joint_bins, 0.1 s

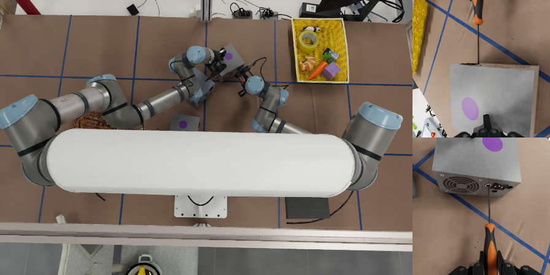R joints 34 -65 97 -77 93 31, 528 -244 68, 34 -6 -94, 52 -82 24, 24. L joints -38 -159 -36 -150 -102 72, 685 -96 100, 39 -43 -81, -43 70 -57, 0. Camera -147 -9 1627, 25 -1 -97, 1 -100 1

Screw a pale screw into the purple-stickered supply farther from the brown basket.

121 133 124 114 108 132 0 128 128 128 128 128 128 0
